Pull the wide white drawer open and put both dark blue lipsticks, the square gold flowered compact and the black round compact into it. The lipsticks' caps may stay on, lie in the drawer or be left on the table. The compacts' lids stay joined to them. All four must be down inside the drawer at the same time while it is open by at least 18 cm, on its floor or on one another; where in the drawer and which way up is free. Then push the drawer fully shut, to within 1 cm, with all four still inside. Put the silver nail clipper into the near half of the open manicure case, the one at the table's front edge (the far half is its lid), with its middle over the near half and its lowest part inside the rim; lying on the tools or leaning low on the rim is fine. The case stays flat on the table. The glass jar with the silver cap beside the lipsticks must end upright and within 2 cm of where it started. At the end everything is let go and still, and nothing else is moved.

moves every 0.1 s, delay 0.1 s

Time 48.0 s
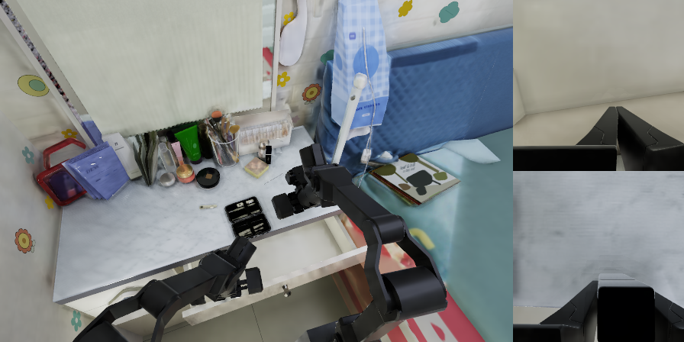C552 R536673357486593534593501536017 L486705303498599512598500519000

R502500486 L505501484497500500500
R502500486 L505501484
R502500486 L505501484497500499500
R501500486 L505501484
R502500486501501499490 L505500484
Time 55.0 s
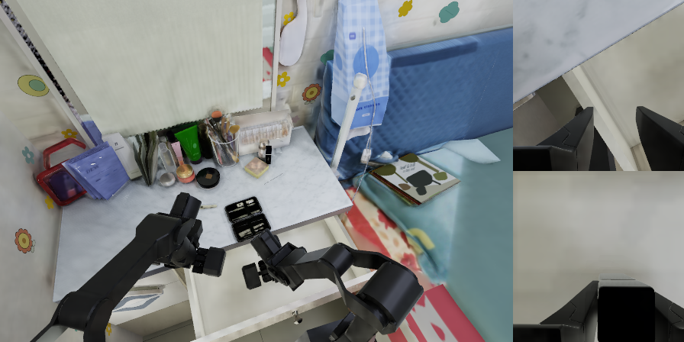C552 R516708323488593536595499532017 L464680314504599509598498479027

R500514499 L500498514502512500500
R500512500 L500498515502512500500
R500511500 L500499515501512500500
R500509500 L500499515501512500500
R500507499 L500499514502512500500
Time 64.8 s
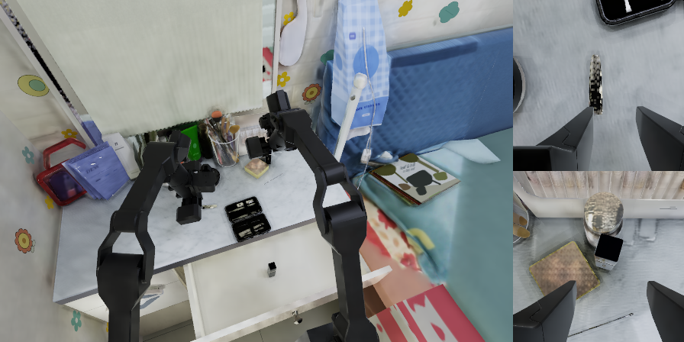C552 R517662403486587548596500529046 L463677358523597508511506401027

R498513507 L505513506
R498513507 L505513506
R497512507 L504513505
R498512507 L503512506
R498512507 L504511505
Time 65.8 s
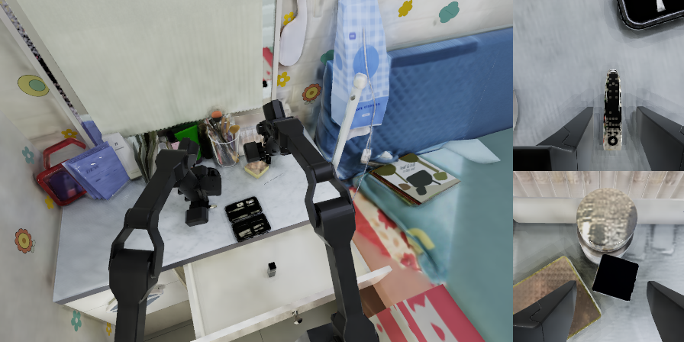C552 R514675409486587547596500529046 L466687362523597508511505401027

R499508505
R499504503 L500501500501500500473
R500503503 L500501500500500500473
R500502502501500500460 L500501500500500500486
R500501501501500500460 L500500500500500500492
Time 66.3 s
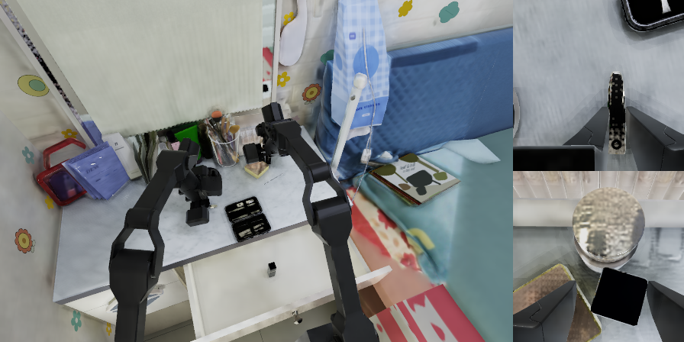C552 R514678411486587548596500529039 L466687362524597508511506401009

R500501500500500500468 L500502499500500500492
R500501500500500500481 L500501500500500500492
R500499501500500500481 L500497499
R499500500500500500482 L499492498
L499491497
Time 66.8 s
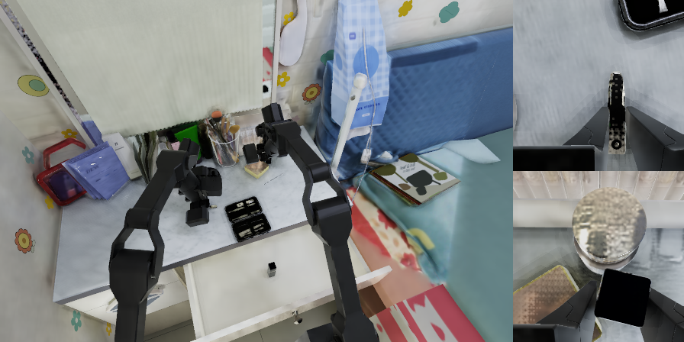C552 R514678411485587548596500529019 L466687362523597508511505401009

L499493498
R501494499 L500492497
R501489497 L500489495
R501489497 L500491497
R501492499 L499496499
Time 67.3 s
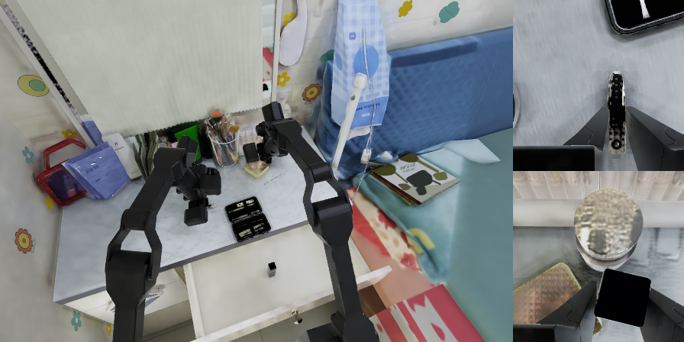C552 R514676411486587548596500529019 L466683360523597508511506401009

R501495499
R501494499 L500499500
R500494499 L500498500
R501494499
R501496499
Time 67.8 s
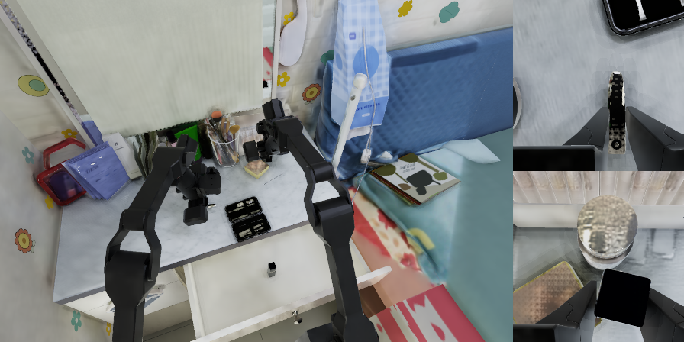C552 R514674410486587548596500529019 L466682360523597508511506401009

R500496499
R500496499
R500495499
R500494499
R501495499
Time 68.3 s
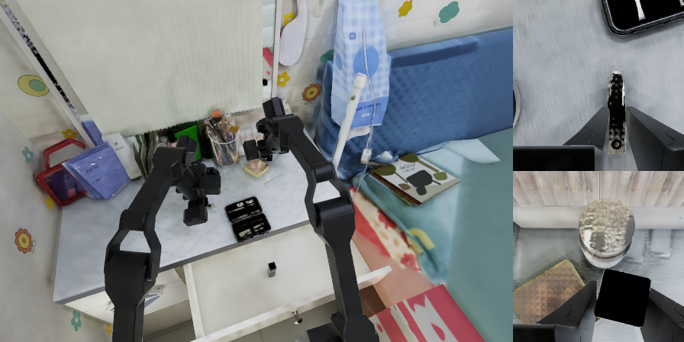C552 R514672409486587548596500529019 L466682360523597508511505401009

R500497500
hold
hold
hold
hold
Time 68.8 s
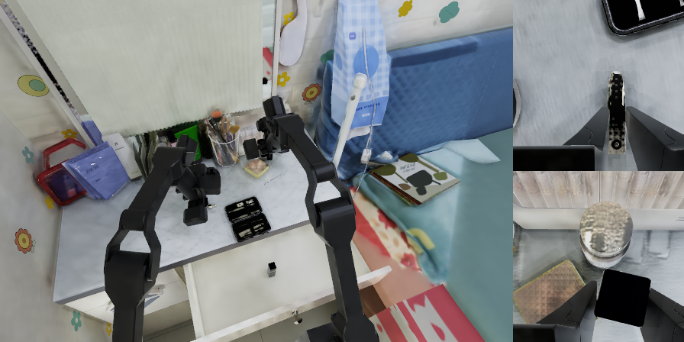C552 R514671409485586548596500529019 L466682360523597508511506401009

R500499499
R500498496
R501496492
R502494487
R504493482
R505493478
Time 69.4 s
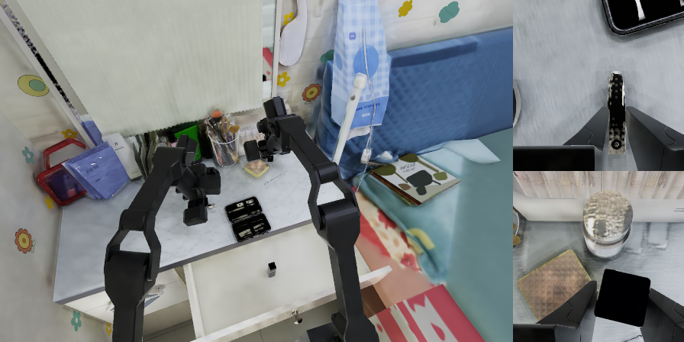C552 R515669405485587548596500529019 L466682360523597508511506401009

R505493474499499499490
R506493470
R508494466
R509497461
R511499458
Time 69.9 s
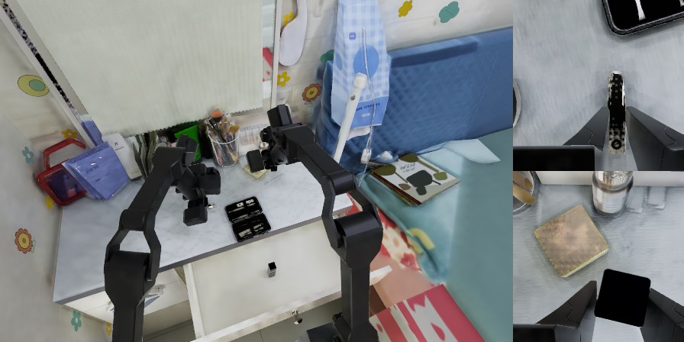C552 R518665391485587547595500530019 L466682360523597508511506401009

R511502455500499500490
R513505453
R513508451
R514511451500499500490
R514514452
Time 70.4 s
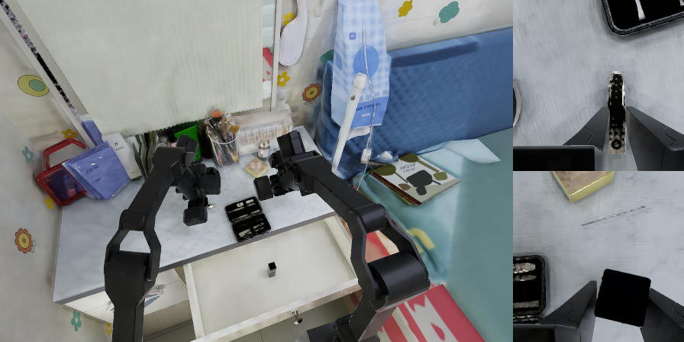C552 R524666368485587548595500531019 L466682360523597508511506401009

R514516453
R513518455499499500490
R512519458
R512519461
R511518466
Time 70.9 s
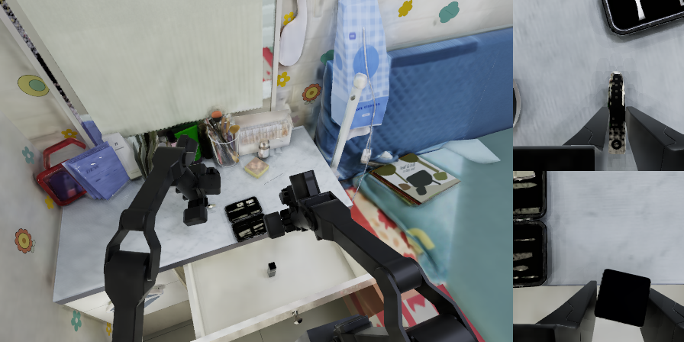C552 R530673347485587547595500532019 L466682360523597508511506401009

R509517472
R507515477
R505511483
R503507490
R502502496
